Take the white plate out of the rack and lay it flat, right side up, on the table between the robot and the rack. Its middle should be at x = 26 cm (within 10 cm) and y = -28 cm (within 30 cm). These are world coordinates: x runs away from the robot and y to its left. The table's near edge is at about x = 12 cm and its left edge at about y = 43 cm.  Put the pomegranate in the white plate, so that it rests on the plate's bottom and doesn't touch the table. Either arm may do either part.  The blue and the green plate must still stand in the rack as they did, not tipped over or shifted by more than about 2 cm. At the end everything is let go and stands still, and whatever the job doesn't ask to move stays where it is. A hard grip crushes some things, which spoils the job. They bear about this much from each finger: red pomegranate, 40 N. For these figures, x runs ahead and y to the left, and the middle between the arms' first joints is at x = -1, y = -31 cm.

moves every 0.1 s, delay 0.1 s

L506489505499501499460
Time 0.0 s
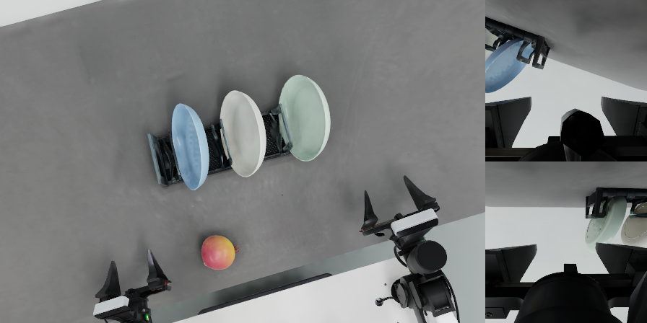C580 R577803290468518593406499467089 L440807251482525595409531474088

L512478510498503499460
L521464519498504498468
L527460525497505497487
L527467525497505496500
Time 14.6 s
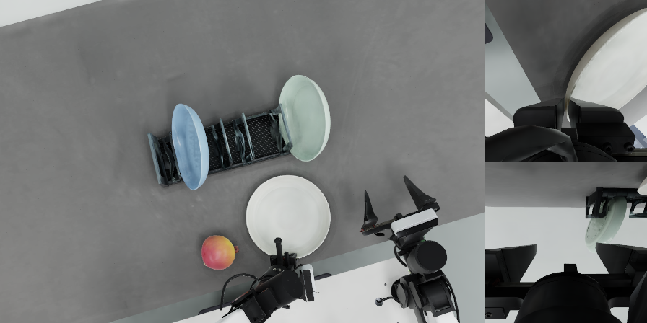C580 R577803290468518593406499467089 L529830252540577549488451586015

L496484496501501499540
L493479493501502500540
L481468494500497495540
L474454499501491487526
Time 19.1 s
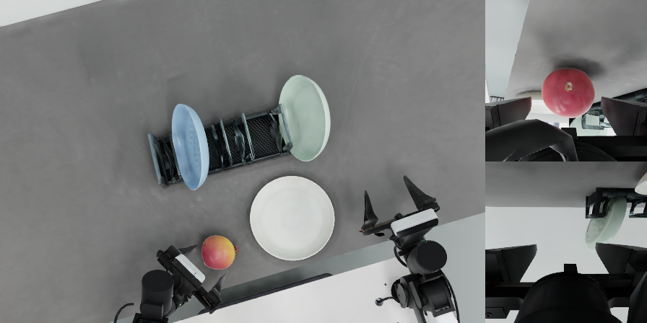C580 R577803290468518593406499467089 L483820250554565553430499571088

L507511508
L504507504
L503505503
L503506503
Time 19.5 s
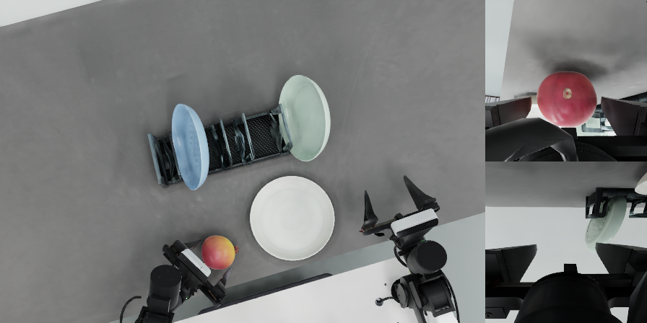C580 R577803290468518593406499467089 L485822252554565554430499571088

L503508503
L503507502
L503507502
L503507503
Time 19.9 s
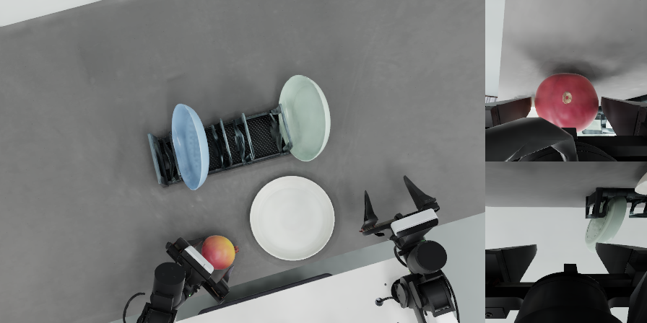C580 R577803290468518593406499467089 L486824254554565554430499571088

L502506502
L501503500
L500502499
L500503498
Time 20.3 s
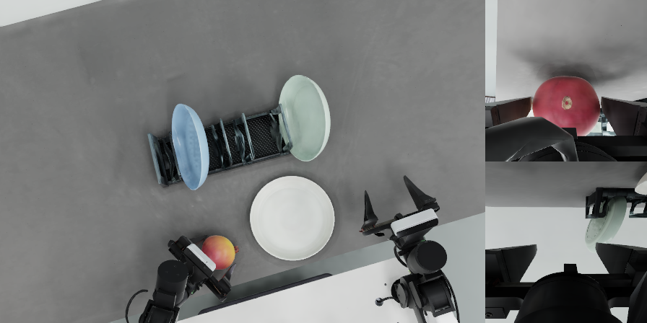C580 R577803290468518593406499467089 L487825254553565554430499571088

L499503498
L499503498
L499502499
hold
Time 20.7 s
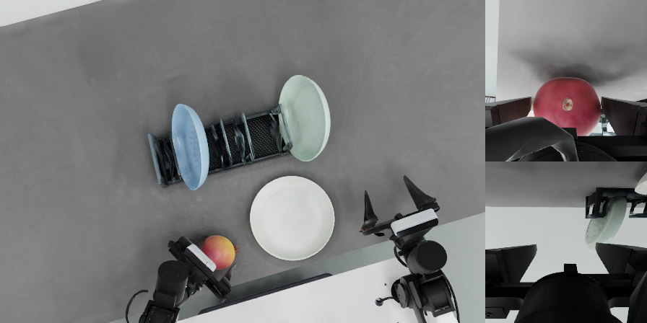C580 R577803290468518593406499467089 L487825254553566554430499571088

hold
L500501499500500500492
L500500500500500500492
L500500500500500500484
L501500500500500500484
L501499499500500500484
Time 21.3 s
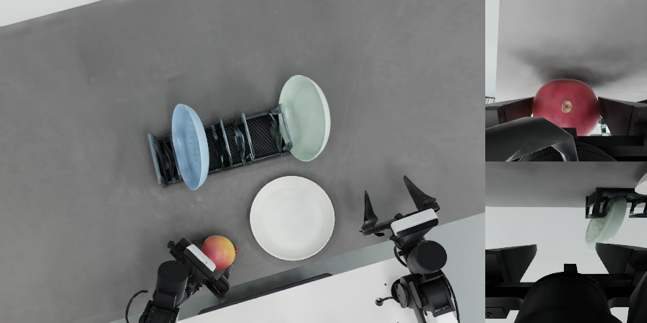C580 R577803290468518593406499467089 L487826254553566554429499571077

L501499500500500500484
L501500500500500499484
L501500500500500499492
L501499500500501500492
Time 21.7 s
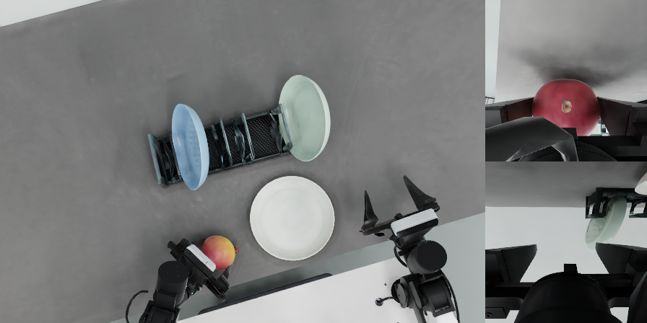C580 R577803290468518593406499467089 L487826254553566554429499570076

L502488501500501500492
L504478501
L512466506
L519458512
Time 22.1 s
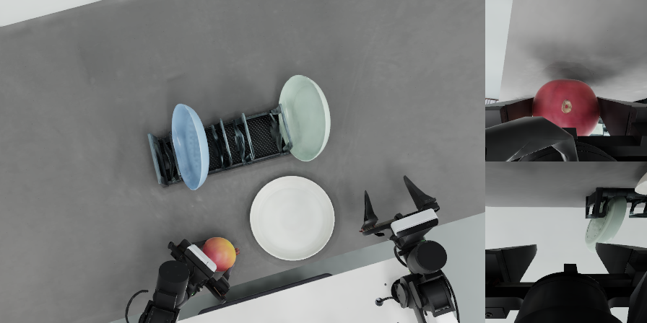C580 R577803290468518593406499467089 L489820253553568551430500571076

L513471510
L503486506
L499496504
L500494505
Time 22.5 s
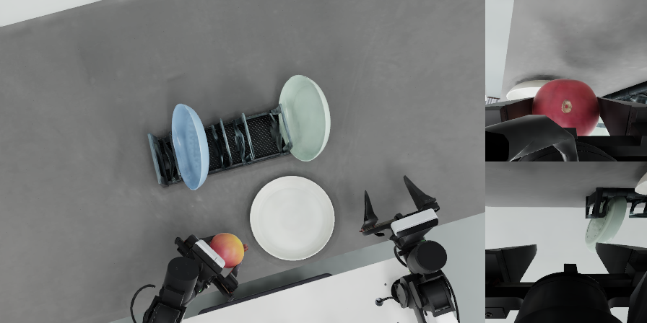C580 R577803290468518593406499467089 L492815255553568551430501571076

L501492506504499499490
L501491506504499499490
L501493505503499499490
L501495504
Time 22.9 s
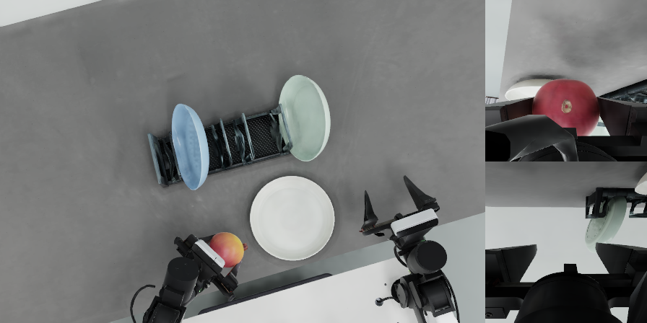C580 R577803290468518593406499467089 L492814256553567553429500571076

L501497502
hold
hold
hold
